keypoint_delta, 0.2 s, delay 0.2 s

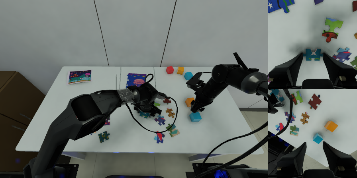R 295 490 259, 0 100 -2, 74 1 67, 52. L 56 604 278, -1 100 0, 92 1 -38, 64. Camera 617, -1 80 60, 100 1 0

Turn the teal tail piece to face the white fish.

R500500500503501503497500497 L501493497460500464542500541
